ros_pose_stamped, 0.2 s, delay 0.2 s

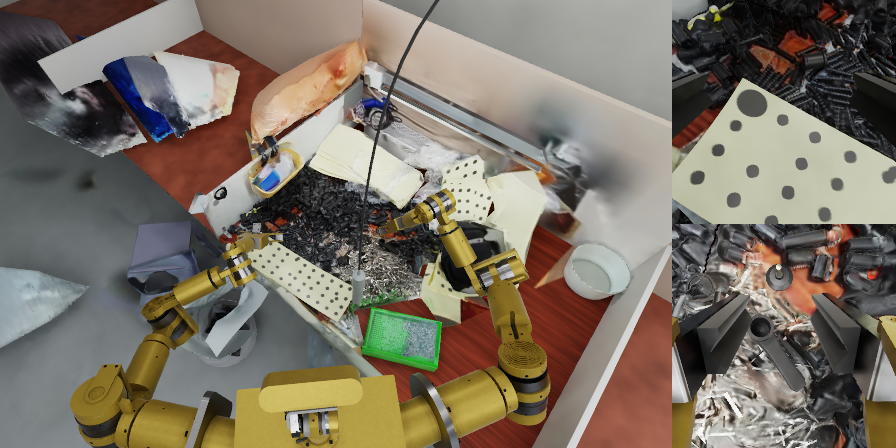R 654 -284 93, 43 12 -90, 26 -97 -1, 44. L 681 182 102, 65 -12 -75, -16 -99 2, 91. Camera -129 -39 1346, 55 -3 -83, -8 -100 -2
right_pose: {position: {x: 0.6538, y: -0.2839, z: 0.0934}, orientation: {x: -0.965, y: -0.127, z: -0.226, w: 0.034}}
right_gripper: {position: 0.0439}
left_pose: {position: {x: 0.6811, y: 0.1817, z: 0.1022}, orientation: {x: 0.933, y: -0.073, z: 0.349, w: 0.037}}
left_gripper: {position: 0.0910}

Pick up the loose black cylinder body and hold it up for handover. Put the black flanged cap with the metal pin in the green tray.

right_pose: {position: {x: 0.6619, y: -0.2787, z: 0.0919}, orientation: {x: -0.963, y: -0.126, z: -0.233, w: 0.036}}
right_gripper: {position: 0.0431}
left_pose: {position: {x: 0.6883, y: 0.1706, z: 0.0962}, orientation: {x: 0.931, y: -0.075, z: 0.355, w: 0.037}}
